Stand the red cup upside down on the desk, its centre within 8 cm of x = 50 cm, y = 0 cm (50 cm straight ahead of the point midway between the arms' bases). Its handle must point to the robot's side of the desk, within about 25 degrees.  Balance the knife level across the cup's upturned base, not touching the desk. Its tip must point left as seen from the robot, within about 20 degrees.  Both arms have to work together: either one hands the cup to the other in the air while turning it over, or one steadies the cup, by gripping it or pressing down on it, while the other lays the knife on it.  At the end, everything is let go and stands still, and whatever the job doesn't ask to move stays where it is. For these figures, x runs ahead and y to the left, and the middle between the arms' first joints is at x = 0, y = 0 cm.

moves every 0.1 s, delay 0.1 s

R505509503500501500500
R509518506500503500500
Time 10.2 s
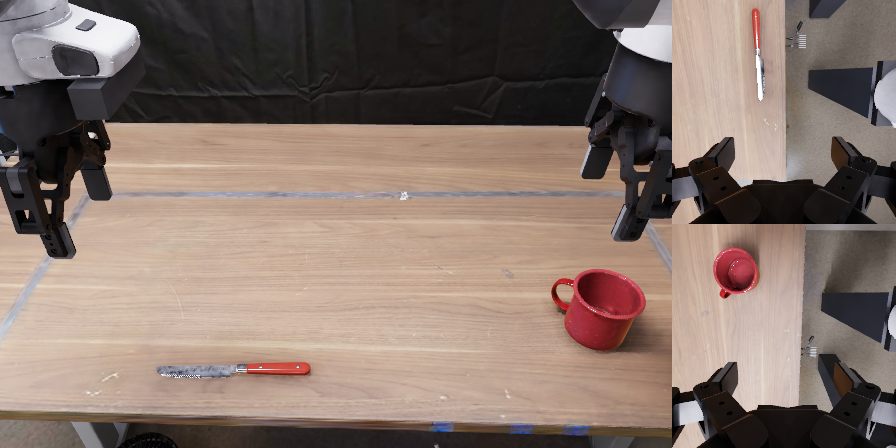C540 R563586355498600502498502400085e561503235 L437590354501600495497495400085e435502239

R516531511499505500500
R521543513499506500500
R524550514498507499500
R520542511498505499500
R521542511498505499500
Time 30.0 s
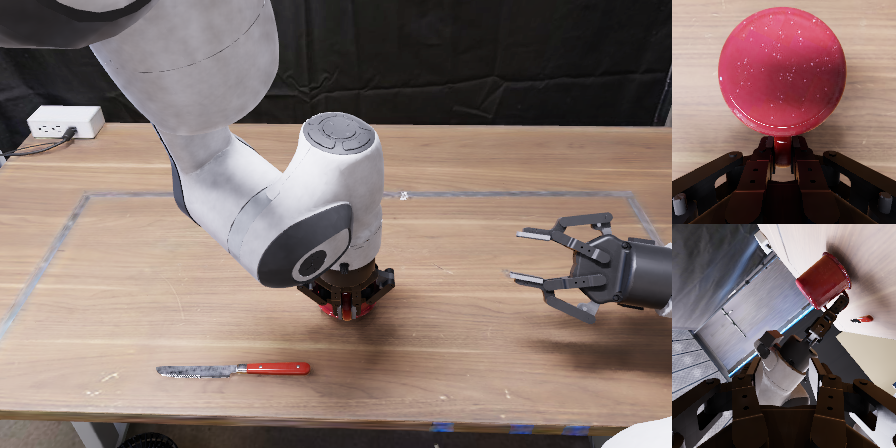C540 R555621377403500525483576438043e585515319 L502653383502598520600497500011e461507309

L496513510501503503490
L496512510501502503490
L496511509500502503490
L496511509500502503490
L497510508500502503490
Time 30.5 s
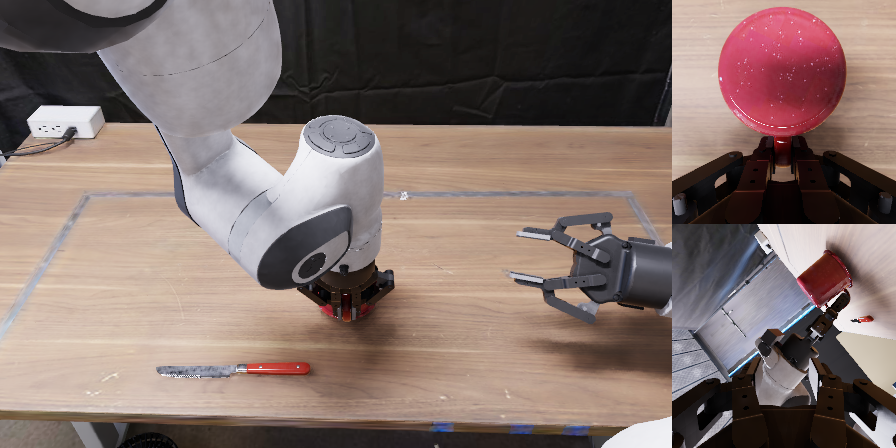C540 R555621377403500525483576438043e585515319 L501654383502598521600498500011e462508310

L497508506
L499505503
L500502500
L499502498
L499502497
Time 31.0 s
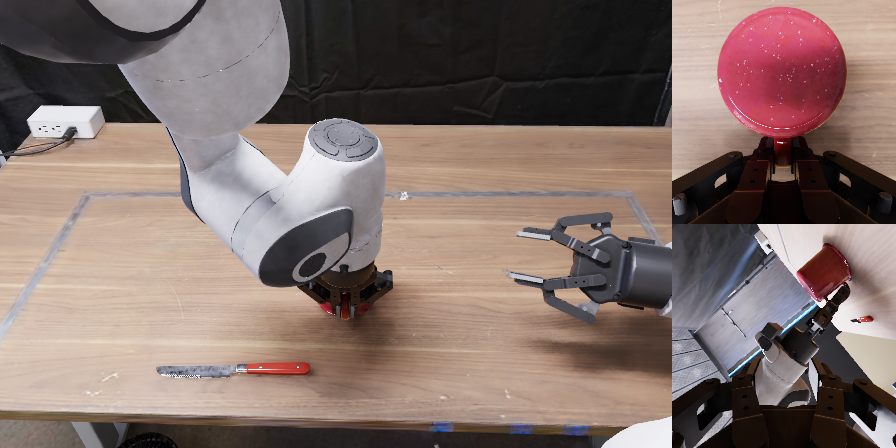C540 R555621377403500525483576438043e585515319 L501656386501598521600500498011e464510312

L499502497
L499501498499500500535
L500500500499500500535
L500494498499500500535
L500487496500500500526
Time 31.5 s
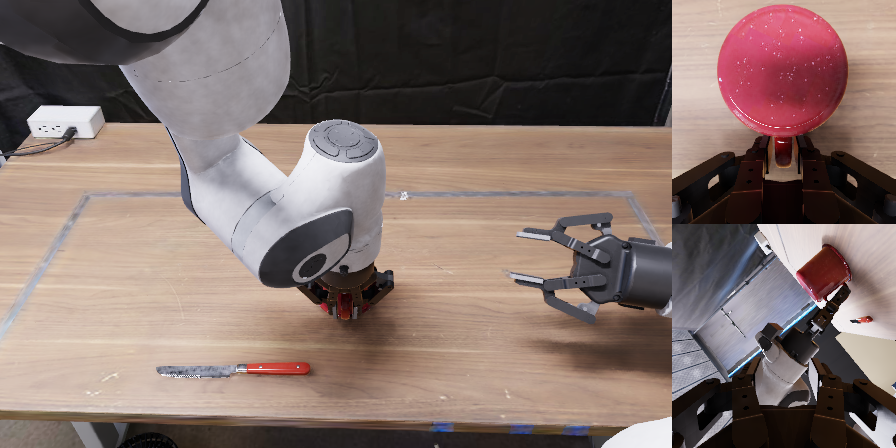C540 R555621377403500525484576438043e585515319 L501657386500598521600500498025e463510312

L500470492500501500518
L500455487499502500509
L498444482499507502500
L496439477498512502500
L489448474497520503500
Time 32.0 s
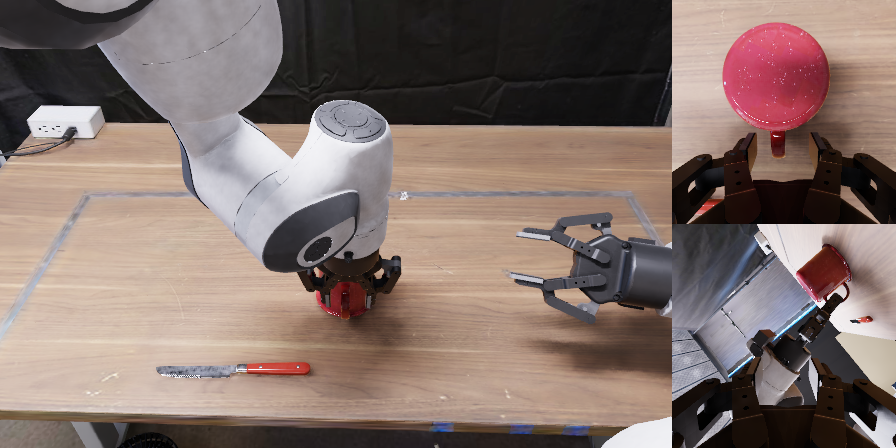C540 R555621377403500525484576438043e585515319 L502649385500598521600501496047e460507308

L483460473495525504500
L473476473494528504500
L467488474494529504500
L463495474494529504500
L462498474495529504500
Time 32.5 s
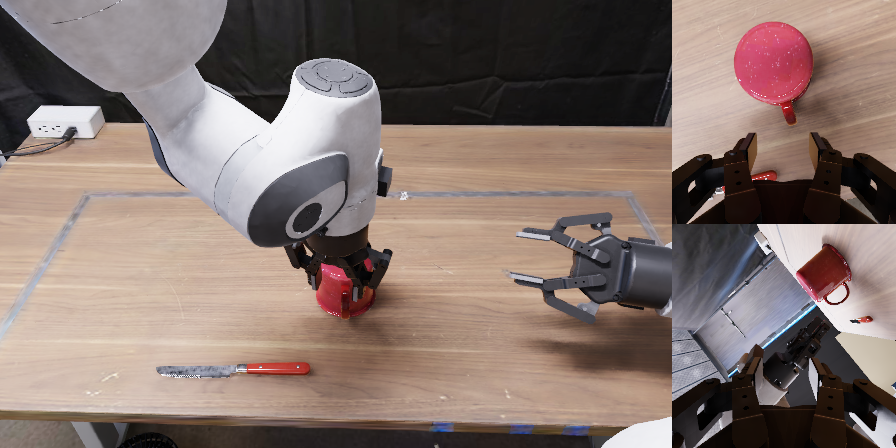C540 R555621377403500525484576438043e585515319 L497639380499598517594507467047e452500299

L463499474495530503500
L465498475495530502500
L466497476495530502500
L466497477496530501500
L465497477496530501500
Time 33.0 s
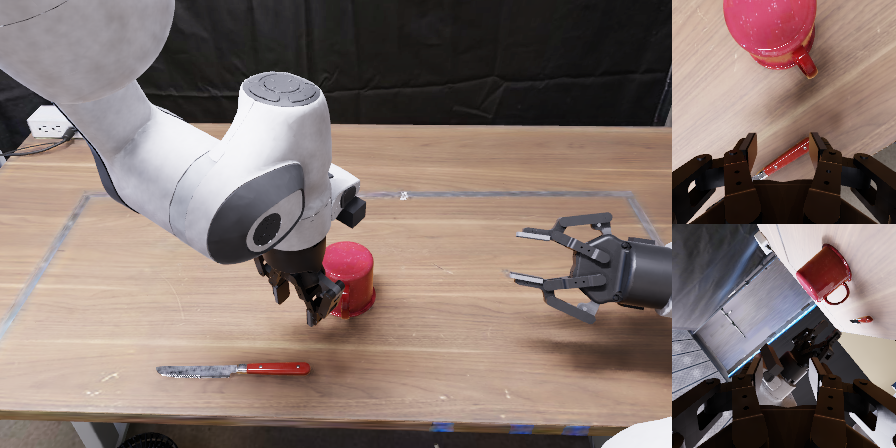C540 R555621377403500525484576438043e585515319 L484642374498599511576509436047e448499296

L464498477496531500500
L465499478496531500500
L467500479496530500500
L475505482496530499500
L481510484496530499500
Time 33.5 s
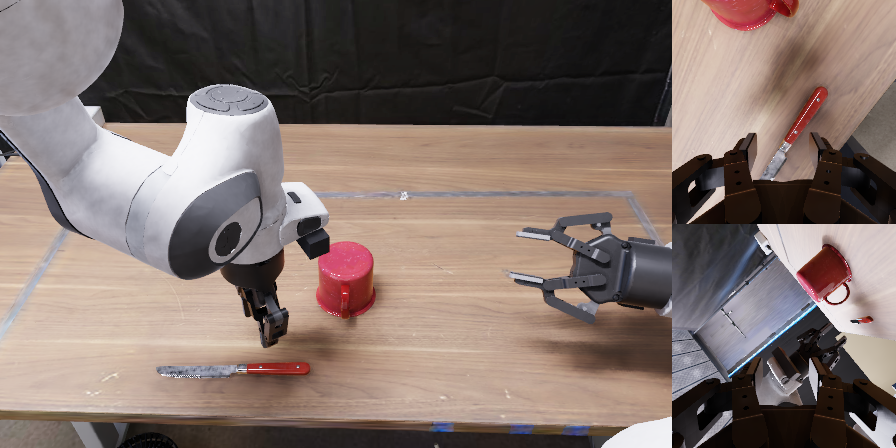C540 R555621377403500525484577438043e585515319 L472645369498600506548506412047e445498294

L489516488496530498500
L494522492497530498500
L497519496498522498500
L498521497498518499500
L499520499499515499500
